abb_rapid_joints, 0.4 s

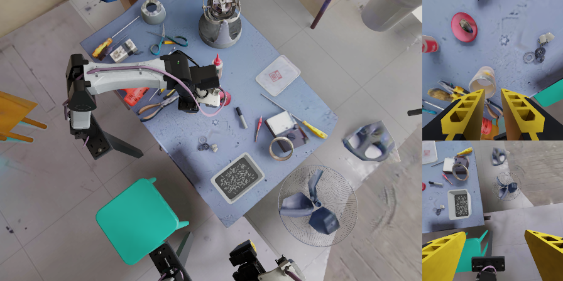R joints -13 78 98 -83 -6 -11, 278 -356 304, 47 0 -88, 0 -100 0, 94. L joints -23 120 107 -73 0 14, 388 145 116, 7 -4 -100, -60 -80 -1, 25. Camera 279 -132 903, 11 16 -98, 83 -56 0
T_ROB_R: MoveAbsJ [-13.0,77.5,97.5,-82.7,-5.7,-11.4], vmax, fine, tool0;
T_ROB_R: g_MoveTo 94.4;
T_ROB_L: MoveAbsJ [-23.1,119.8,107.4,-73.1,0.4,13.7], vmax, fine, tool0;
T_ROB_L: g_MoveTo 25.3;

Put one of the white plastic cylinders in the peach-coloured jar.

T_ROB_L: MoveAbsJ [-30.2,122.2,113.2,-70.1,1.8,21.6], vmax, fine, tool0;
T_ROB_L: g_MoveTo 24.8;
